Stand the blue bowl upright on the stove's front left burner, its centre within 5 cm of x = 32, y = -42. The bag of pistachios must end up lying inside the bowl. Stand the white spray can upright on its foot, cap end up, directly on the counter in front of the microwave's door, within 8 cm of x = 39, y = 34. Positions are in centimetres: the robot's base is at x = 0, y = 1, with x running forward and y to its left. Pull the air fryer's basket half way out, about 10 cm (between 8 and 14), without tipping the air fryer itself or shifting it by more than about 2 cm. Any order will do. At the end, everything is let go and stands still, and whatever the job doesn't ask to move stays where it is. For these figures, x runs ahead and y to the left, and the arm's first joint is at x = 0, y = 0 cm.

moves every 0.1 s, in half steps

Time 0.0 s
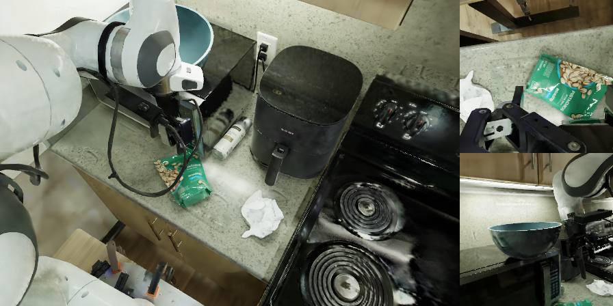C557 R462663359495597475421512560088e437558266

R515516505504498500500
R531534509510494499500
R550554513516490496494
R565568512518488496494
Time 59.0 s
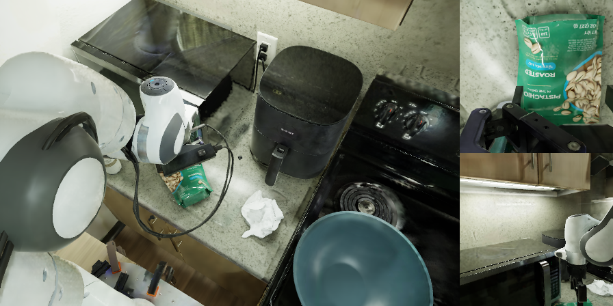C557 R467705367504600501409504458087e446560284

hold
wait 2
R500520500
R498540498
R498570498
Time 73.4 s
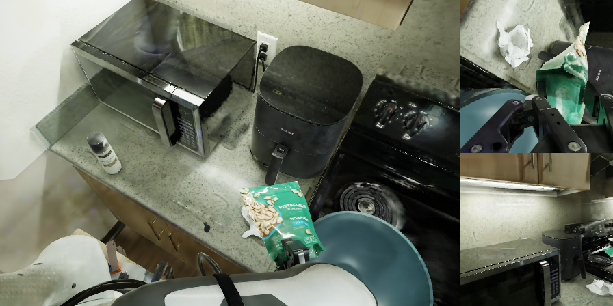C557 R530655293492565575488424564044e427561247

R564490455493508509490
R571496451493510509490
R583496443493512509490
R568496455495508509490
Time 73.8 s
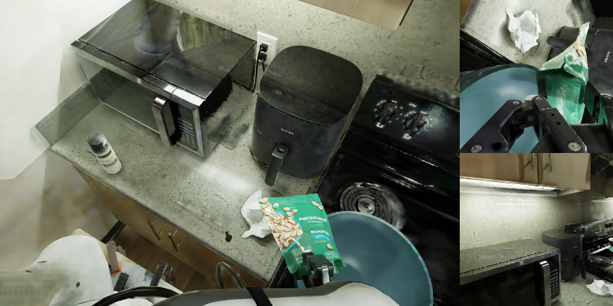C557 R539655286496567574492426567043e433559249

R572494457497510508490
R578494458497512506490
R588494453497514506490
R595496448495514507490
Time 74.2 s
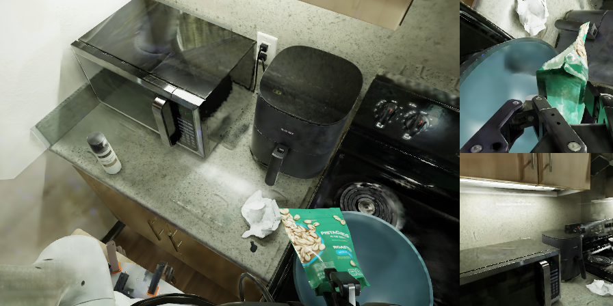C557 R548654279500569573497427569043e441559251

R597498446495514507490
R588500453495512507490
R582520458489512507490
R578540460482512506490
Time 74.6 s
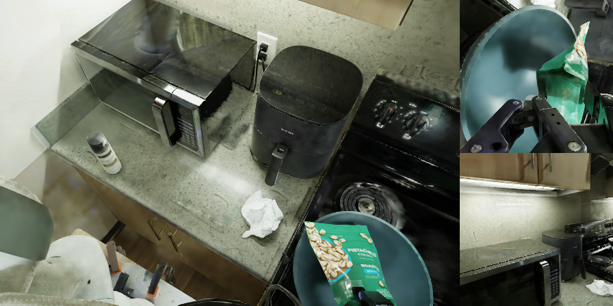C557 R558656271505571570503430571043e450559254

R562536474484510506490
R551552483482510506490
R539556492480508504490
R532548499482506504490
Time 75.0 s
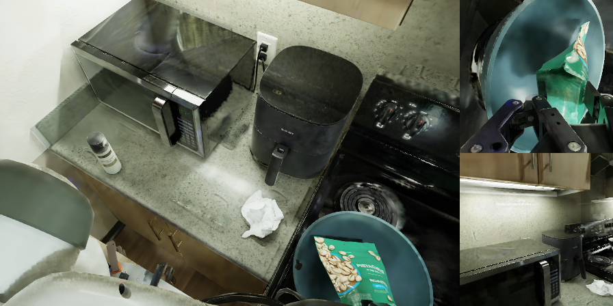C557 R563663267507577564507436576043e456559257

R525548506482504504490
R517546506482502504490
R511544507482502504490
R509534505486502503490
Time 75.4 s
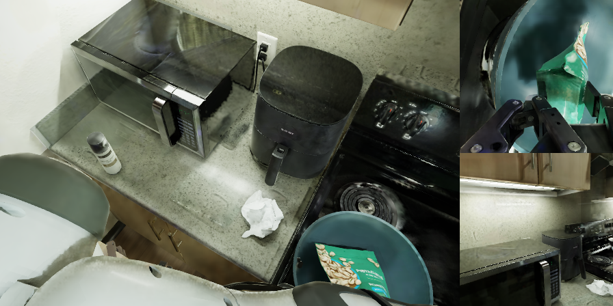C557 R565669267507581559509441580043e459560258

R507528505486502503490
R509526505488502503490
R509526505488500503490
R509526505488500503490
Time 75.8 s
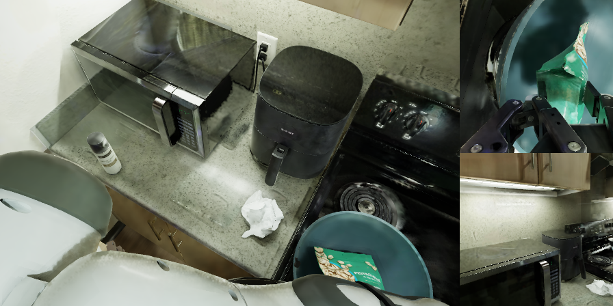C557 R565671267507582556510443582043e459560259

R509528505486500501490
R509528505486500501490
R507522507488500503490
R507516507492500503490
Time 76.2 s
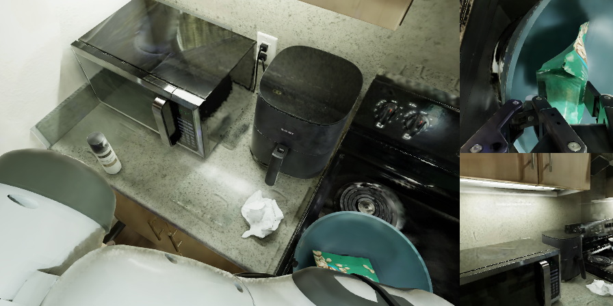C557 R565674267507584554510446584043e460560259

R509510505492500503490
R509508505494500501523
R509508505494500501523
R507508505494500501523
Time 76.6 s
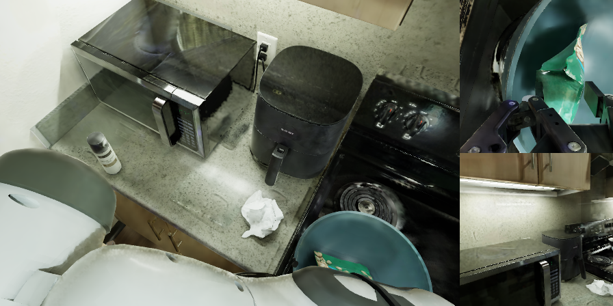C557 R565674267507584553510446584054e460560260

R507508505494500503517
R507508505494500503507
R507508505494500503500
R507508505494500503500
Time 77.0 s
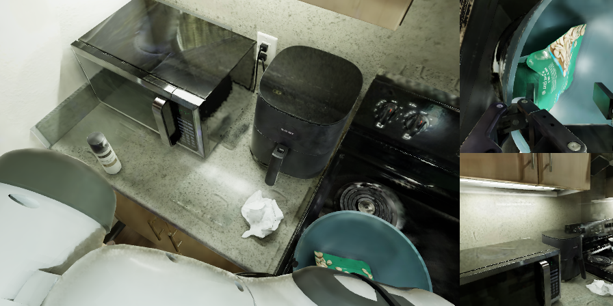C557 R565674267507584553510446584066e460560260

R507508505494500503500
R507508505494500501500
R506508501
R504506500
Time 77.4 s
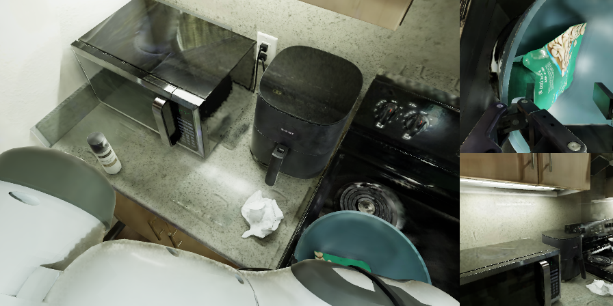C557 R566675268507585552510448585066e460560260

R502506496
R502506496
R502506496
R502506496
R502506496
R500504498
hold
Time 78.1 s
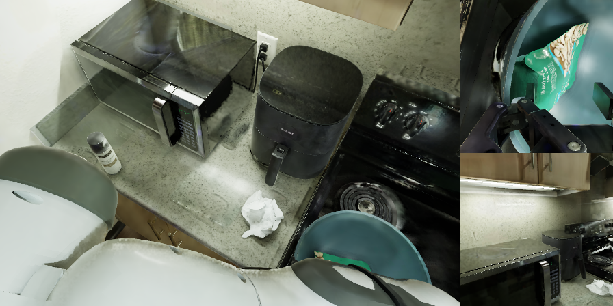C557 R566675268507586551510448585066e461560260

hold
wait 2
R501482490
R498464478
R491436487498494498500
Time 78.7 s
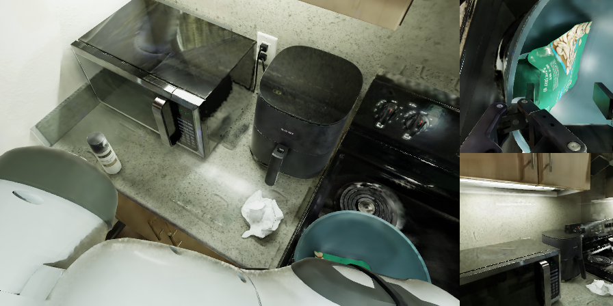C557 R566674266506587549510450586066e460560260

R480412500500488496500
R460398544499476490500
R448396584497468486500
R443418608494466484500
